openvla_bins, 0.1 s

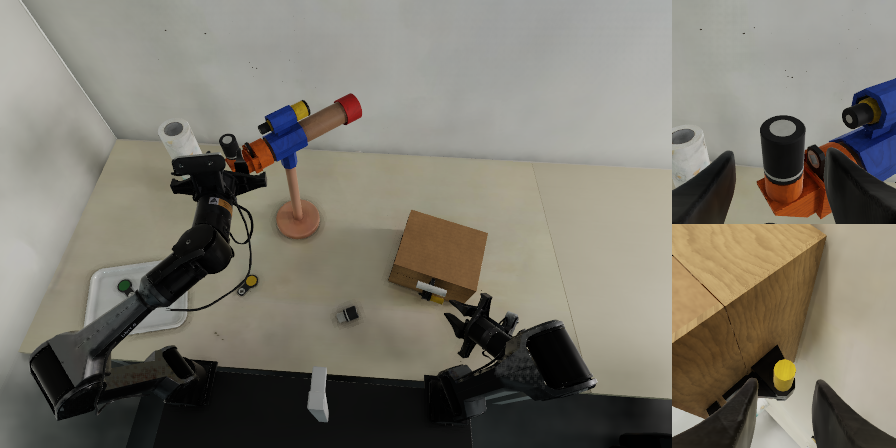R 292 214 961, -48 -36 80, -24 93 27, 31. L -212 -124 730, -8 -74 67, 100 -8 3, 51. Camera 1021, 1 -48 -88

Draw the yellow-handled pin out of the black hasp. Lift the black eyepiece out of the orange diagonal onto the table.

128 128 128 128 128 129 76 128 128 128 128 128 128 130
